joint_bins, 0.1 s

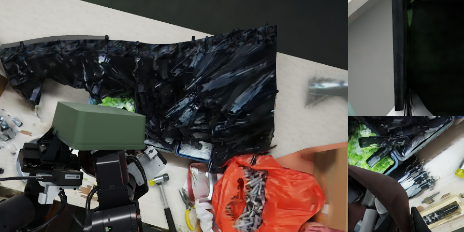R joints 22 97 91 -57 8 59, 389 -99 211, 46 3 -89, -55 -78 -31, 14. L joints -32 97 52 74 -20 49, 431 28 375, 88 -15 45, 15 -82 -55, 3. Camera 348 -131 890, 27 -8 -96, 19 -97 13

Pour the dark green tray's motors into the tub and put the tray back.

126 125 123 128 128 128 21 129 121 136 102 126 120 0
